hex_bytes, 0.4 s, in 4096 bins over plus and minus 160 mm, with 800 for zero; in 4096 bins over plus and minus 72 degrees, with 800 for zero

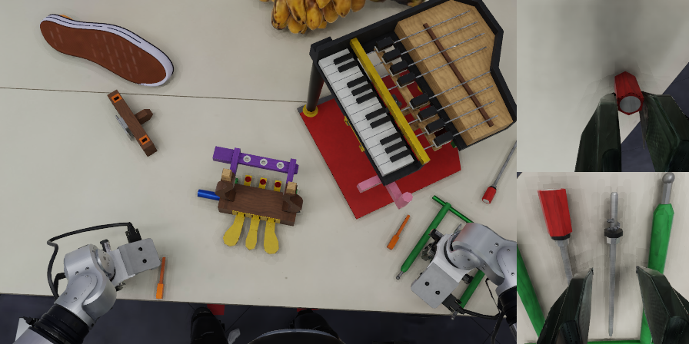R 309 907 129, -2 100 -2, -76 -1 65, 32. L -247 912 99, 0 100 1, 40 1 -92, 15. Camera 933, 0 95 31, 100 0 0

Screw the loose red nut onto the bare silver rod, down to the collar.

7FF8058738008008009AD800800800800800800FFF
